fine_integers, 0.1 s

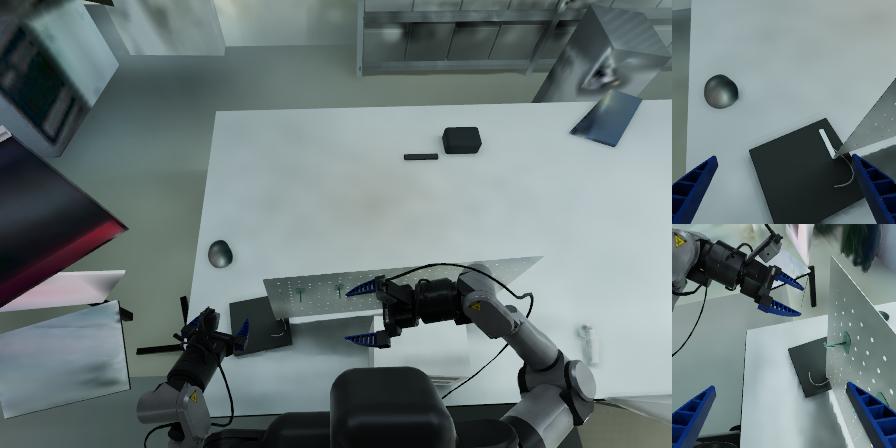R 299 -6 398, -1 90 -43, 99 -6 -16, 102. L 341 322 248, 80 -20 -57, -24 -97 0, 102. Camera 55 44 1303, 47 -2 -88, -3 -100 1
29854,-553,39849,-16205,-13725,-8611,10220,34149,32210,24828,26668,-3184,13979,10220

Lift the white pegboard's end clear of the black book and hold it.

31089,-1197,40988,-17271,-14867,-8192,10220,34149,32210,24828,26668,-3184,13979,10220
